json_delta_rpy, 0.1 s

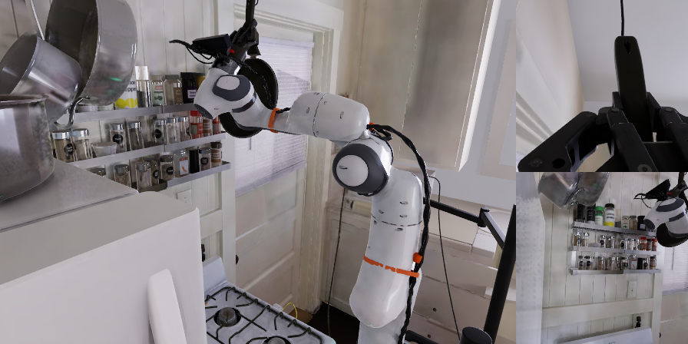R 541 -117 1003, 1 -65 76, -100 1 3, 26. Camera -179 746 837, 60 -75 -28, -78 -62 0

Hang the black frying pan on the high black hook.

{"arm": {"position": {"x": 0.3, "y": -1.5, "z": -1.6}, "rotation": {"roll": -0.3, "pitch": -0.1, "yaw": -0.1}, "grip": 0.00}}
